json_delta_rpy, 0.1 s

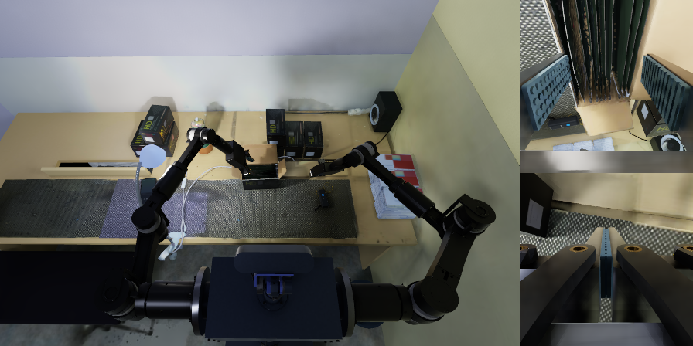R 603 -206 146, 36 27 -89, 21 -95 -21, 0. L 640 83 160, 18 -43 -89, 98 5 17, 57. Camera -106 18 1300, 53 2 -85, 1 -100 -2

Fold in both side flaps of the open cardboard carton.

{"right": {"position": {"x": 0.5, "y": 2.0, "z": -0.4}, "rotation": {"roll": 0.2, "pitch": 0.1, "yaw": 0.1}}, "left": {"position": {"x": -3.6, "y": 2.7, "z": -2.1}, "rotation": {"roll": 1.6, "pitch": -0.5, "yaw": -0.1}, "grip": 0.52}}
